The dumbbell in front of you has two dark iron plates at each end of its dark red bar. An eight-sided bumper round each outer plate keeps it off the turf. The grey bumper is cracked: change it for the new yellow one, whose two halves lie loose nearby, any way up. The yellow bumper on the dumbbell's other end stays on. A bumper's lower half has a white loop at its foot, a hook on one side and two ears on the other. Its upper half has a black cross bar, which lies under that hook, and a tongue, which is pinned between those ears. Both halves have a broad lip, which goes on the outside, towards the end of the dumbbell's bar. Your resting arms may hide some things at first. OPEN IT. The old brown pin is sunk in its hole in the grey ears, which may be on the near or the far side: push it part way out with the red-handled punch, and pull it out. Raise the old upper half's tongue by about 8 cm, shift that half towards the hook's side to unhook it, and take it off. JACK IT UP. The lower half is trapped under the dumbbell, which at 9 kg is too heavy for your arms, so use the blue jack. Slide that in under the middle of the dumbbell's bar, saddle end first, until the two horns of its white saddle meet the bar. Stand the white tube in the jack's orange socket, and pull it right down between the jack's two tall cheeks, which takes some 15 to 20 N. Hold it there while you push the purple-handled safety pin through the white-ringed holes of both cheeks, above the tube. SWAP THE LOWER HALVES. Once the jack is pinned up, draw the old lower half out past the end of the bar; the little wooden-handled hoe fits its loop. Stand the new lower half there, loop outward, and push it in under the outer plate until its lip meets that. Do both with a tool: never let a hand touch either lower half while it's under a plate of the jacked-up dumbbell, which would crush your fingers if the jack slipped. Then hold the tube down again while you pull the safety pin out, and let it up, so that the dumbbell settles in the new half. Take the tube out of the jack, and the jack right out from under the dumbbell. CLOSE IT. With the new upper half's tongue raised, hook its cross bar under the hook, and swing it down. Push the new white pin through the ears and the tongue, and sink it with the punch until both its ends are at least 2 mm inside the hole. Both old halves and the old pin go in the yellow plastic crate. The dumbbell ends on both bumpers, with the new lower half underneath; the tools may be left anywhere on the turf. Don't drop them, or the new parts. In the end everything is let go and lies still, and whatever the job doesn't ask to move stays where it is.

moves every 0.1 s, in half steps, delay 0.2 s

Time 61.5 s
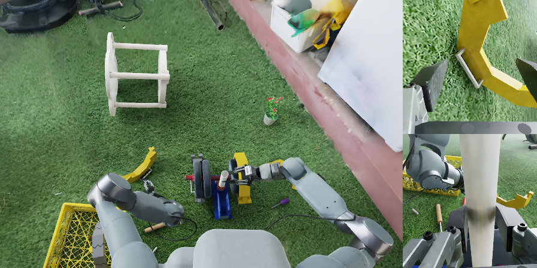C564 R515780332404528497494491599028e630730261 L417839340441558556490426566071e415718303

L535474498500464487500
L539474498500462487500e528468528
L542476499499462485500e538460535
L540470509499462485500
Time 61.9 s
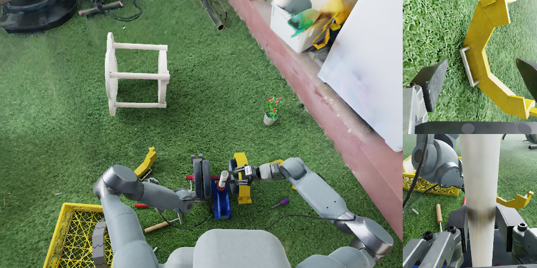C564 R515780332404528497494491599028e630730261 L423834339434563541470428562071e420714308

L535470502497460486500
L539470502499458485500e522456522
L542470503498456483500e527448527
L542466508498456483500
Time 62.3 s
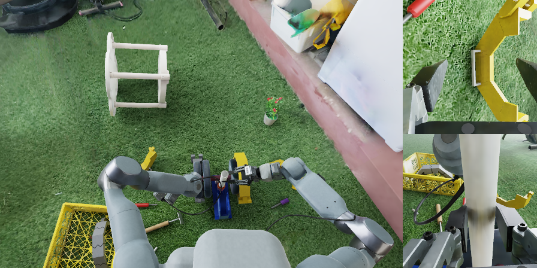C564 R515780332404528497494491599028e630730261 L430829337432571519446434551071e424707313

L540466504497454481500
L544466502495452480500e504454512
L542466503495450480500e506448512
L541464510496452479500
